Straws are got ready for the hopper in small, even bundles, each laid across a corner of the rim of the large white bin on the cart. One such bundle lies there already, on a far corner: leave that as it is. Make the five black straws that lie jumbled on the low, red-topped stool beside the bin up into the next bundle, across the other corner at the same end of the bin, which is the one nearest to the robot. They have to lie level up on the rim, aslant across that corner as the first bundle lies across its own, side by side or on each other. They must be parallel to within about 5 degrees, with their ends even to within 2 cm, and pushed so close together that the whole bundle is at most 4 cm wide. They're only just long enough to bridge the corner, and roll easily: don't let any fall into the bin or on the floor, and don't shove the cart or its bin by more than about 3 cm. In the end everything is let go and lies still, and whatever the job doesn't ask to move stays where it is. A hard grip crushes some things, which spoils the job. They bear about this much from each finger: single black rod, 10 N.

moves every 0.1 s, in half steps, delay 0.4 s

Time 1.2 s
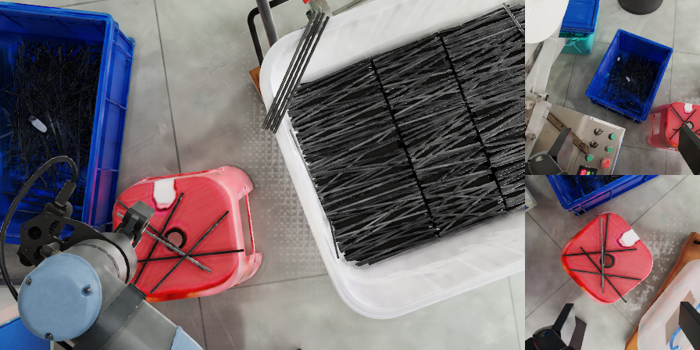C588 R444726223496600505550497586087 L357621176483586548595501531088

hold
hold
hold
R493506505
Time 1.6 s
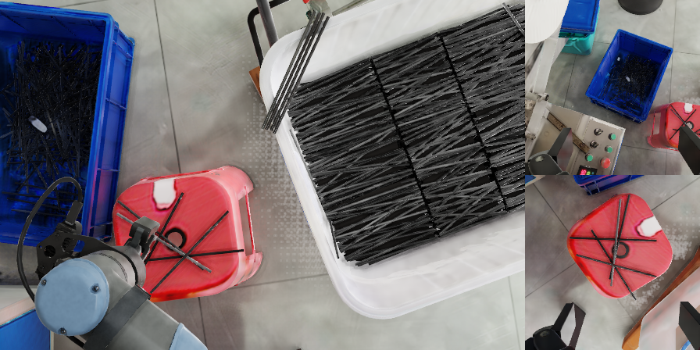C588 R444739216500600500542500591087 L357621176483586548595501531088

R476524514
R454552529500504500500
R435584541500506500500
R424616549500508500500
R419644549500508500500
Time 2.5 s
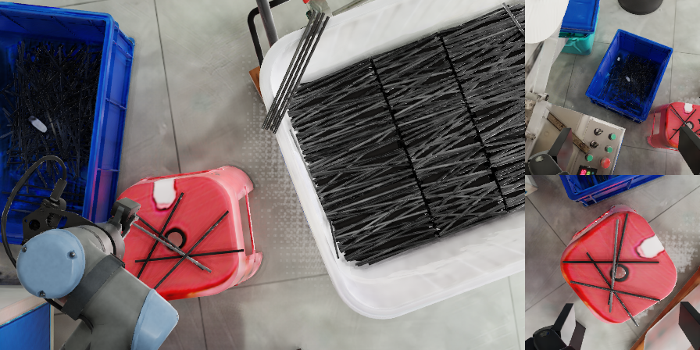C588 R432756224500600500545500589087 L357621176483586548595501531088

R479658504500508500500
R490626497
R497580498
R499536497
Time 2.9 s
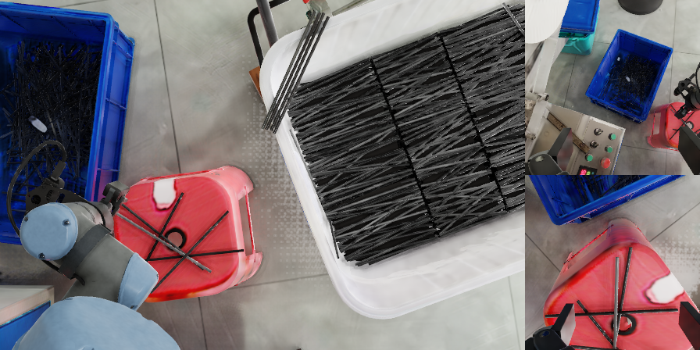C588 R420788230500600500550500587087 L357621176483586548595501531088

R500508500
hold
hold
hold
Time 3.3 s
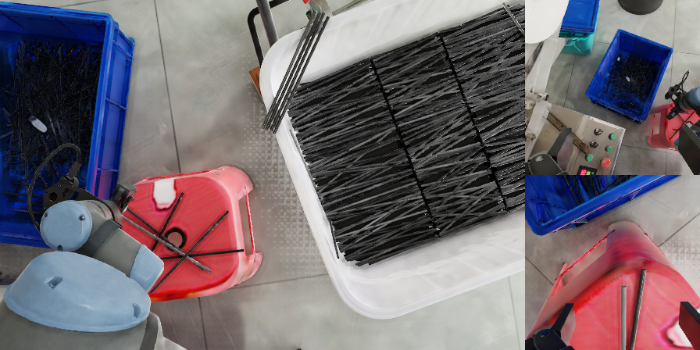C588 R418809230500600500552500585087 L357621176483586548595501531088

R530502480
R585502447
R607498434
R569496459
R518496489
R496498502
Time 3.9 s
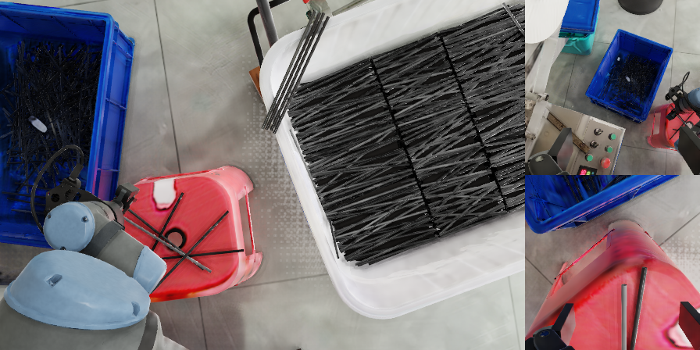C588 R421810228499600500552500585087 L357621176483586548595501531088

hold
hold
hold
hold
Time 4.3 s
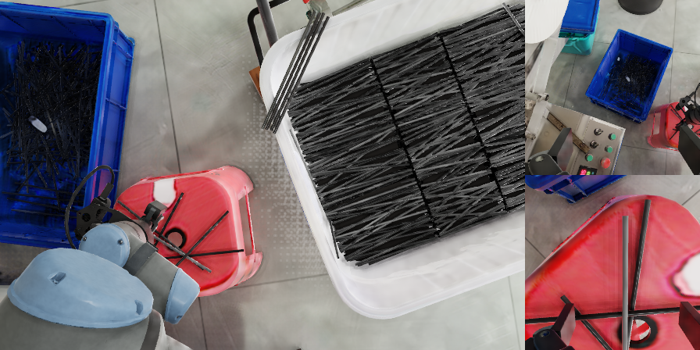C588 R432810221500600500552500585087 L357621176483586548595501531088

R500504500500500500460
R500508500500500500460
R500510500500500500460
R503512499501500498460
R503510499501500498460
R504510498500500500464
R502508497498500499473
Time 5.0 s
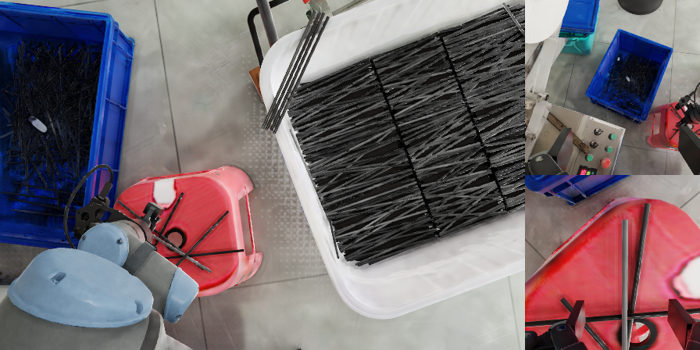C588 R432810222499600500552500585065 L357621176483586548595501531088

R502510497498500499488
R503510499
R503510499
R503508499
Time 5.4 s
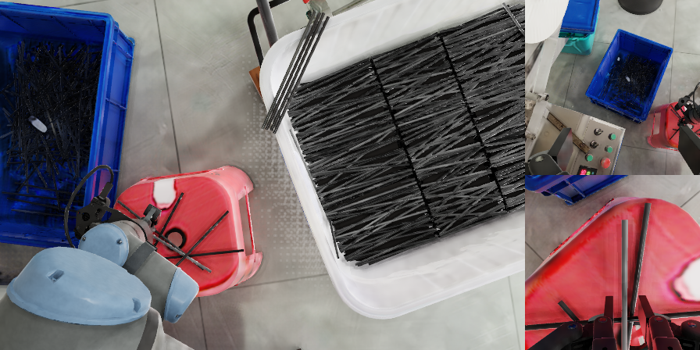C588 R432811222500600501552500585017 L357621176483586548595501531088

R503508499
R503508499
R503508499
R504508498
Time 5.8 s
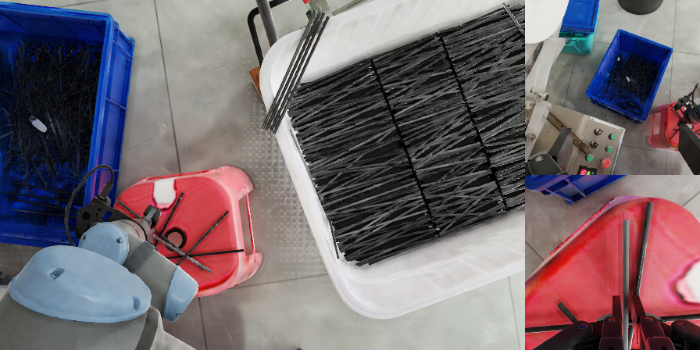C588 R432813222500600500552500585011 L357621176483586548595501531088

R503508499
R503508499
R503506499
R504504498
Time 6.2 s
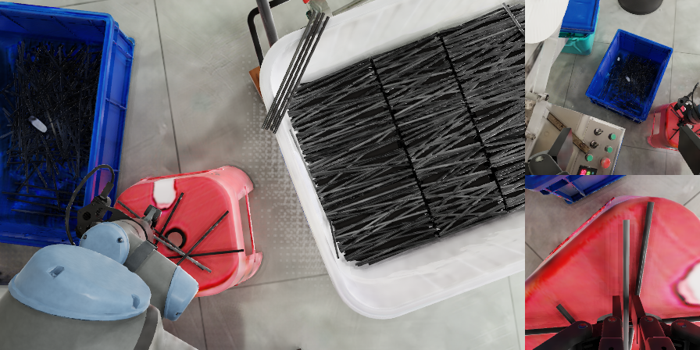C588 R432813222500600500552500585011 L357621176483586548595501531088

R504504498
R504504498
hold
hold
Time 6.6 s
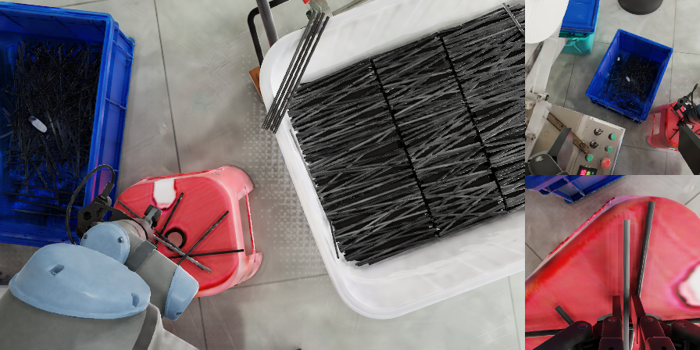C588 R432814222500600500552500585011 L357621176483586548595501531088

hold
R500500500500484500500
R500500500500468500500
R500500500500454500500
R500500500500454500500
R500500500500454500500
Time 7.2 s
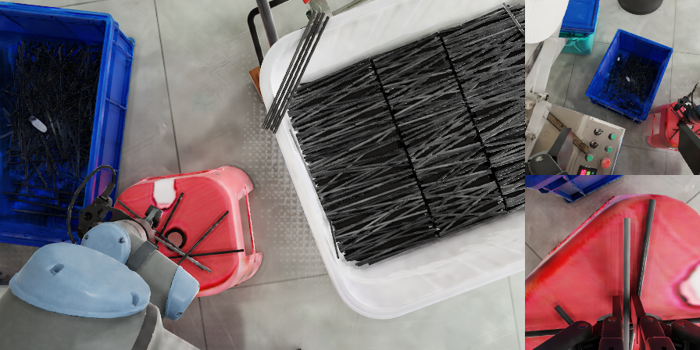C588 R432815222500600500551500586011 L357621176483586548595501531088

R500500500500454500500
R500500500500508500500
R500500500500560500500
R500500500500562500500
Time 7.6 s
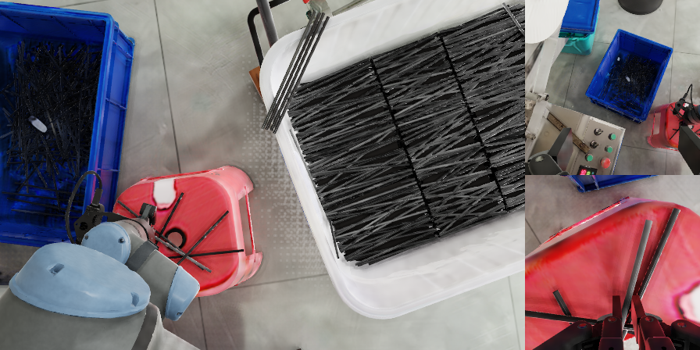C588 R432815222500600500527500596011 L357621176483586548595501531088

R500500500500524500500
hold
hold
R498500499500500500494
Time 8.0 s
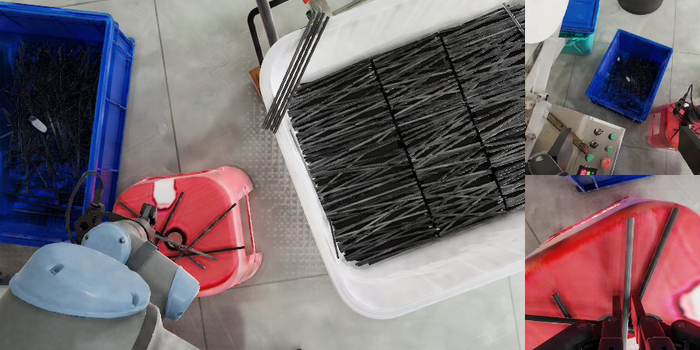C588 R432815222500600500536500593011 L357621176483586548595501531088

R498500499500500500494
R498500499500500500494
hold
R500488500
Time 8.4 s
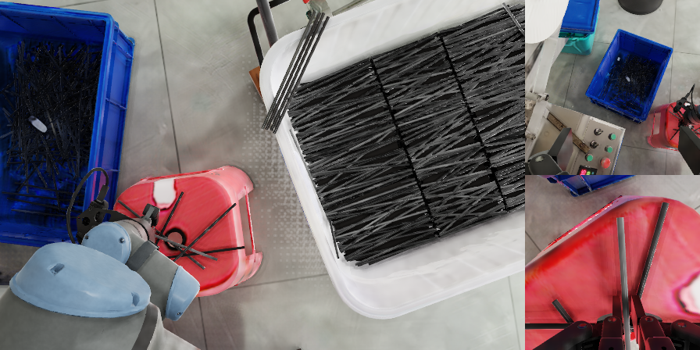C588 R432815222500600500541500591011 L357621176483586548595501531088

R500476500
R500470500
R499482502
R499492502
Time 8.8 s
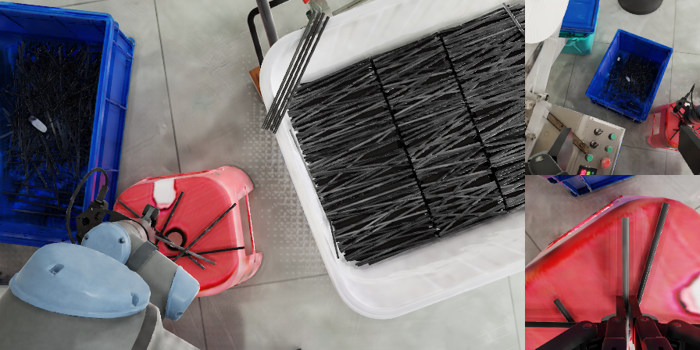C588 R432814222500600500541500591005 L357621176483586548595501531088

hold
hold
hold
hold
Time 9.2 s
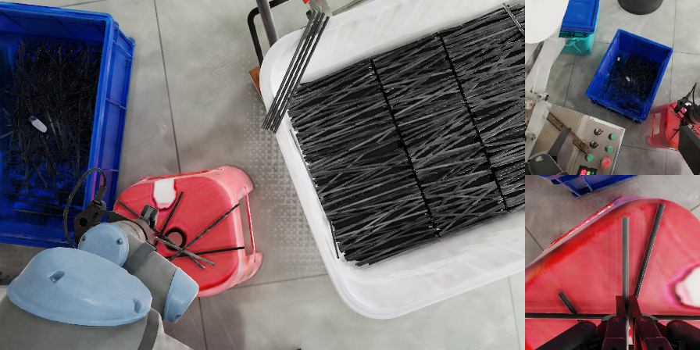C588 R432811221500600500541500591005 L357621176483586548595501531088

hold
hold
hold
hold
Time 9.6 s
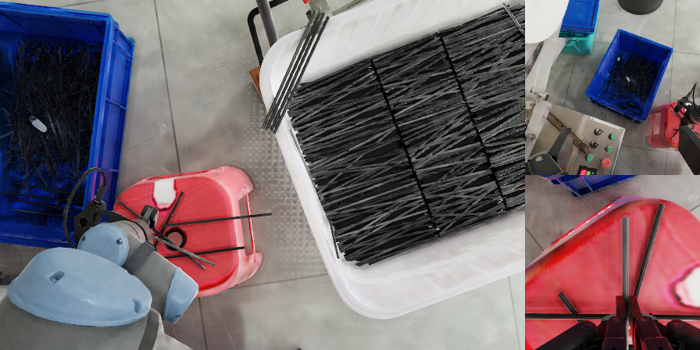C588 R432811222500600500541500591005 L357621176483586548595501531088

hold
R503490502
R514460508
R528420516
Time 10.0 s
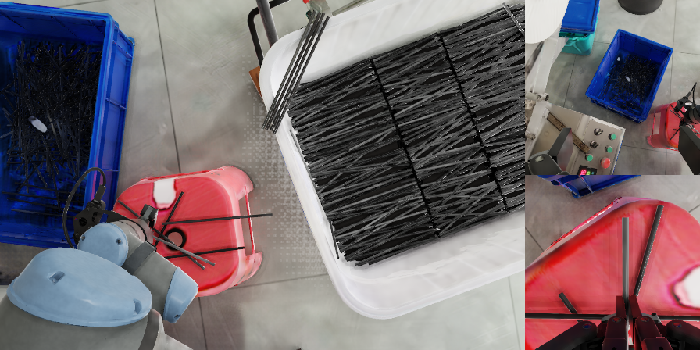C588 R432811222500600500541500591005 L357621176483586548595501531088

R545380521
R567354520
R586338510
R603336497
R613342484
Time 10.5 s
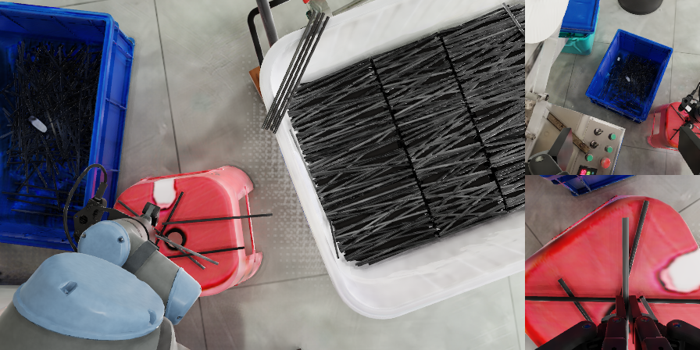C588 R436801223500600500541500591005 L357621176483586548595501531088

R617360472
R613380463
R599406460
R578432464
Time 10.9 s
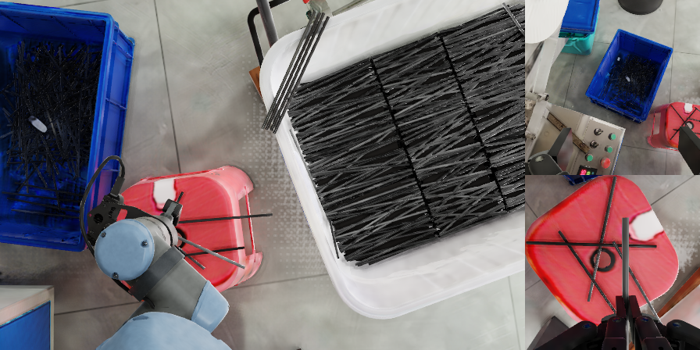C588 R452772224500600500541500591005 L357621176483586548595501531088

R549462475
R520486489
R505498496
hold
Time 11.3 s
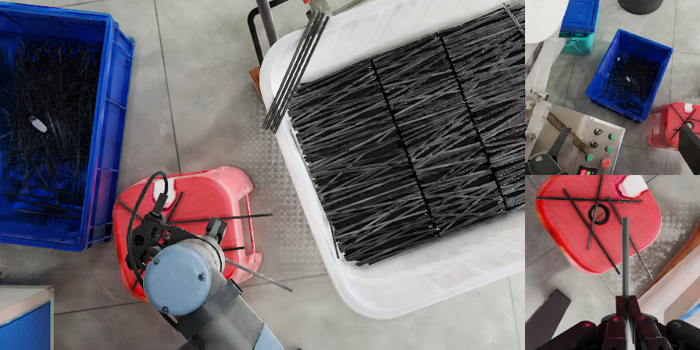C588 R472751218500600500541500591005 L357621176483586548595501531088

hold
hold
hold
R514500503
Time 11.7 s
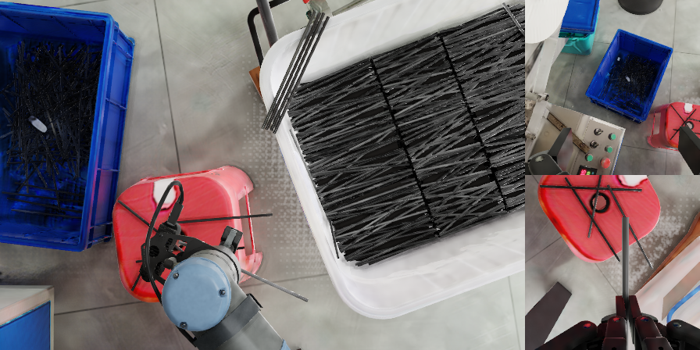C588 R476748215500600500541500591005 L357621176483586548595501531088

R551502511
R603504517
R648506515
R678508502
R691508484
R685506470
R664506458
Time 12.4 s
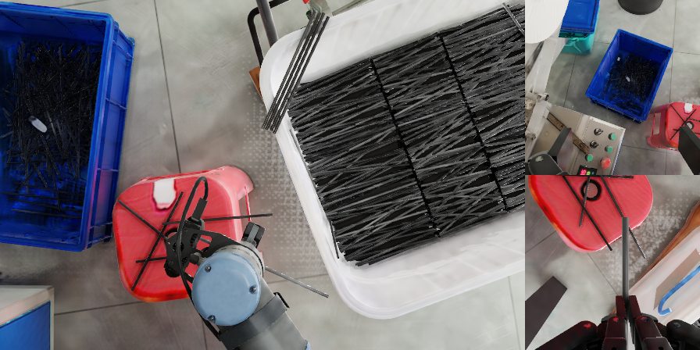C588 R488748217500600500541500591005 L357621176483586548595501531088

R628506458
R581504468
R535502483
R509500496
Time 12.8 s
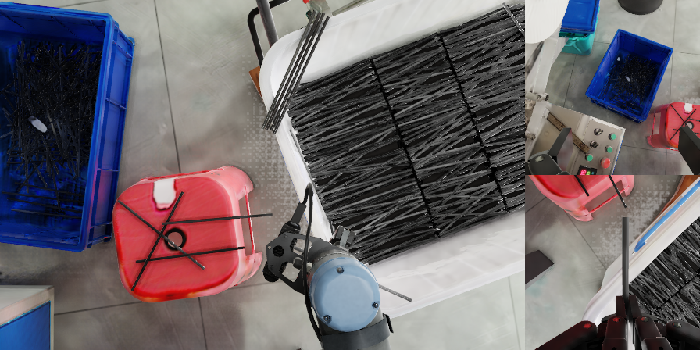C588 R521749215500600500541500591005 L357621176483586548595501531088

hold
hold
hold
R498520503
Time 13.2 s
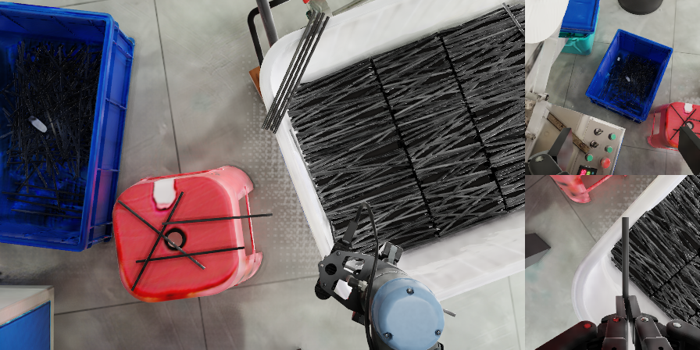C588 R535750209500600500541500591005 L357621176483586548595501531088

R492568507
R487610502
R487602495
R494554494
R497516498
R500502500
